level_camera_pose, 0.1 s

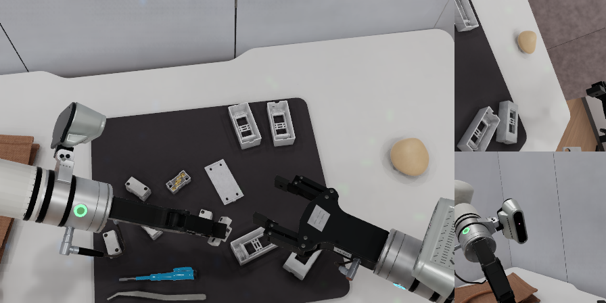R 58 578 226, -87 13 48, 50 9 86, 52. L -19 603 200, 87 50 -3, 47 -83 -30, 20. Camera 789, 0 89 46, 100 0 0
R514644306413513548550509586052 L495651300587550497547417470020

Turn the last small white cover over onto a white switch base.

R516649310418529550554511583052 L494657301579561500556427460000
